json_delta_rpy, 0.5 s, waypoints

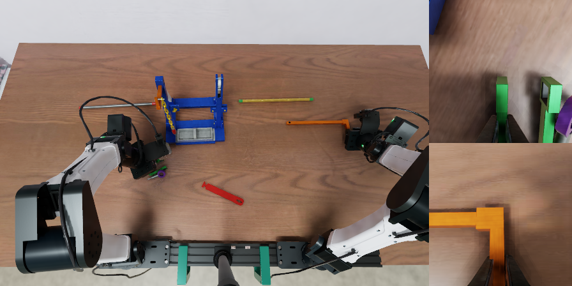R 387 -438 14, 67 2 -75, 3 -100 0, 10. L 270 226 16, 12 -28 -95, -90 -43 1, 6. Camera 60 34 796, 34 -1 -94, 0 -100 1

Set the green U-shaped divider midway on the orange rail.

{"right": {"position": {"x": 0.1, "y": 0.2, "z": 0.0}, "rotation": {"roll": 0.0, "pitch": -0.1, "yaw": 0.0}, "grip": 0.00}, "left": {"position": {"x": 33.3, "y": 13.5, "z": 7.5}, "rotation": {"roll": 0.3, "pitch": -1.4, "yaw": 8.9}, "grip": 0.00}}
